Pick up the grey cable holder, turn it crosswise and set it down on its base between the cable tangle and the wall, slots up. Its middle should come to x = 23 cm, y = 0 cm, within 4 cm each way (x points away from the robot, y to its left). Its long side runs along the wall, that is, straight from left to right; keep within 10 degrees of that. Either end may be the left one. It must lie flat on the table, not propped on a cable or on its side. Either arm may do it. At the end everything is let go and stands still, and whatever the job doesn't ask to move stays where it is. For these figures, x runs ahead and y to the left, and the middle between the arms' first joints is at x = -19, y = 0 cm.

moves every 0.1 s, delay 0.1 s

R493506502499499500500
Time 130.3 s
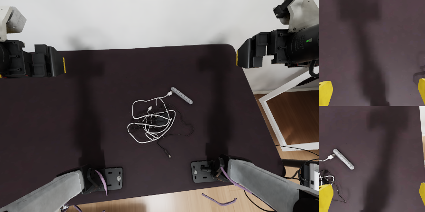C568 R566565310495587549600501508094 L428568301496590544600500509094

R487512505499498499500
R475524509495492497500
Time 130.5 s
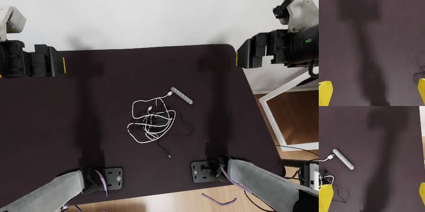C568 R565566310495588548600501509094 L428568301496590544600500509094

R467530512493487496500
R462539515490482494488
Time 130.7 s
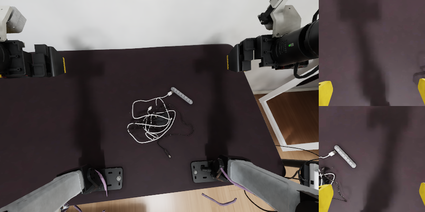C568 R561570311493589544599500514094 L428568301496590544600500509094

R460548518487480492488
R460554518485477491479
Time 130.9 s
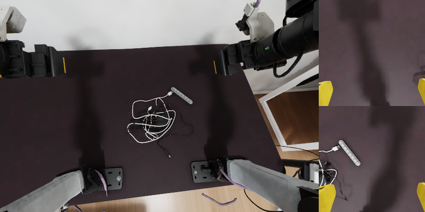C568 R554577313492592538597499524086 L428568301496590544600500509094

R461556517485475491485
R464557515486474491480
